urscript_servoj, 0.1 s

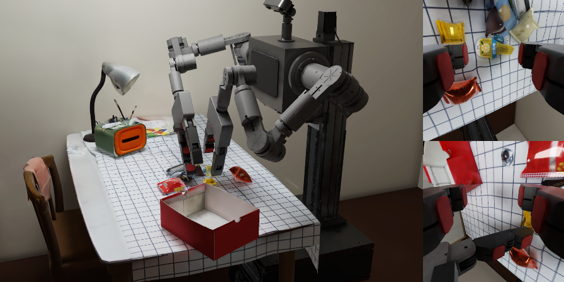R joints -15 74 17 -94 -93 -63 -106, 408 66 107, 2 66 -75, -4 -75 -66, 106. L joints -131 -101 156 -111 -45 103 -90, 294 -41 72, -3 -45 -89, -11 -88 46, 106. Camera 943 1740 851, -32 -88 -34, -94 34 0
servoj([-0.2589, 1.2829, 0.2991, -1.6439, -1.6209, -1.0980, -1.8437]) # right
rq_move(0) # right
servoj([-2.2854, -1.7567, 2.7208, -1.9451, -0.7836, 1.7979, -1.5734]) # left
rq_move(0) # left

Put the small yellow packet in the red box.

servoj([-0.2923, 1.2479, 0.2528, -1.7398, -1.7152, -1.0428, -1.7407]) # right
servoj([-2.2417, -1.7273, 2.7643, -2.0581, -0.7539, 1.8188, -1.6394]) # left
